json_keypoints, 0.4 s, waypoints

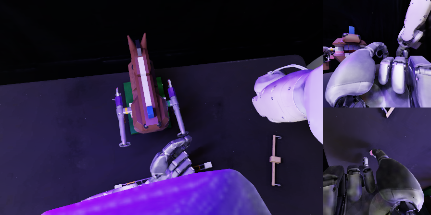R 497 -377 38, -19 -40 -90, -91 42 0, 28, tips -49 -73 195, -45 -112 199, -27 -77 97, -7 -80 92, 12 -87 82. L 381 -73 155, 51 -39 77, 9 -86 -50, 0, tips -40 88 182, -40 99 188, -27 81 96, -7 82 90, 12 88 79. Camera 173 13 798, 42 -6 -91, -13 -99 0
{"right": {"points": [519.9, -329.2, 145.7, 519.2, -387.2, 38.0, 475.8, -367.1, 38.1], "thumb": [-48.5, -73.4, 194.7], "index": [-45.4, -112.0, 199.0], "middle": [-27.4, -77.1, 97.1], "ring": [-7.3, -79.7, 92.2], "little": [11.9, -86.8, 81.8]}, "left": {"points": [320.2, -25.6, 62.5, 381.9, -81.3, 149.7, 380.2, -64.0, 159.7], "thumb": [-39.9, 87.7, 182.1], "index": [-39.7, 98.9, 187.7], "middle": [-26.7, 80.8, 96.2], "ring": [-7.1, 82.0, 89.5], "little": [12.1, 88.2, 79.0]}}

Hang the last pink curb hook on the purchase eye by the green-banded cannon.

{"right": {"points": [518.7, -330.2, 127.0, 520.0, -387.9, 18.9, 474.3, -367.1, 18.9], "thumb": [-48.3, -73.9, 194.5], "index": [-45.2, -111.4, 198.8]}, "left": {"points": [320.0, -25.7, 62.8, 381.7, -81.4, 150.0, 380.0, -64.1, 159.9], "thumb": [-40.2, 87.1, 182.5], "index": [-39.5, 98.4, 187.4], "middle": [-26.6, 80.8, 96.3]}}
